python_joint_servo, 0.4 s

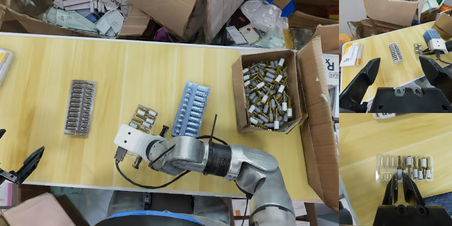R joints -48 -12 66 -9 58 64 -29, 202 74 25, 30 44 -85, 91 -38 13, 9. L joints 35 44 73 -44 -42 64 -60, 166 281 207, 75 -32 -58, -37 -93 4, 81. Camera 113 -3 753, 22 1 -98, 4 -100 0
right.servo_j([-0.830, -0.215, 1.157, -0.154, 1.010, 1.111, -0.511])
right.gripper.move(0.009)
left.servo_j([0.610, 0.775, 1.277, -0.767, -0.739, 1.114, -1.048])
left.gripper.move(0.081)

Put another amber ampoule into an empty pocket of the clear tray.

right.servo_j([-0.830, -0.213, 1.163, -0.145, 1.002, 1.100, -0.504])
right.gripper.move(0.024)
left.gripper.move(0.082)
